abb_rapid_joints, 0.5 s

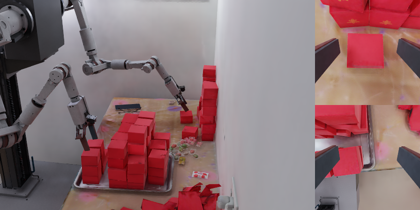R joints 113 -72 -81 -117 21 127 2, 389 -407 208, 25 1 -97, -3 -100 -2, 78. L joints -107 -100 113 -82 22 75 -38, 681 272 84, 53 11 -84, 22 -98 1, 77. Camera 886 -1699 990, -17 90 -41, 98 18 0
T_ROB_R: MoveAbsJ [113.0,-71.8,-80.6,-116.9,21.2,126.8,2.4], vmax, fine, tool0;
T_ROB_R: g_MoveTo 78.2;
T_ROB_L: MoveAbsJ [-106.7,-100.2,113.4,-81.8,21.7,75.0,-38.4], vmax, fine, tool0;
T_ROB_L: g_MoveTo 77.4;

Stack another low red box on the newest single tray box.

T_ROB_L: MoveAbsJ [-106.5,-97.2,116.3,-77.7,19.7,71.0,-42.6], vmax, fine, tool0;
T_ROB_L: g_MoveTo 77.7;
